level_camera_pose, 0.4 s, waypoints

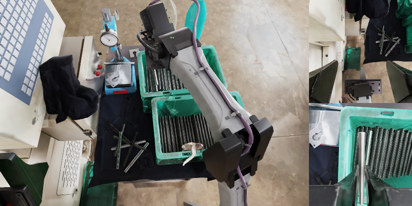R -4 505 394, -18 78 60, 98 8 18, 10. L -246 337 35, -4 59 81, 100 0 4, 87. Camera 706, 0 90 44, 100 0 0
R499626349482578560598508518010 L439584259496559581600500504087

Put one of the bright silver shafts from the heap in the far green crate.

R504636354488582555599506511000 L438584259495559581600501505087
